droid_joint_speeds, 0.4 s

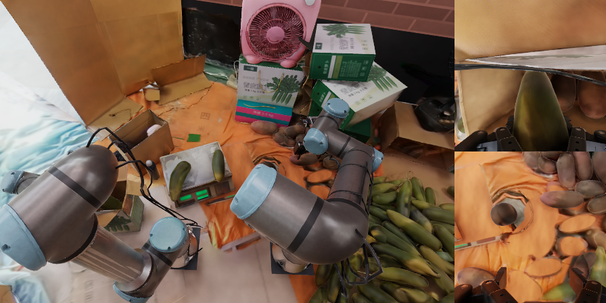R joints 56 -106 130 -114 -90 -218, 360 -299 337, 0 0 -100, 9 -100 0, 83. L joints 150 -78 120 -114 -115 53, 179 579 245, 22 -46 -86, -14 86 -50, 61. Camera -195 43 1211, 54 0 -84, 4 -100 2

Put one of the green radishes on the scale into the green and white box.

[0.00, 0.00, 0.00, 0.00, 0.00, 0.00, 0.05, 0.00, 0.06, 0.03, -0.10, 0.00, 0.00, 0.76]
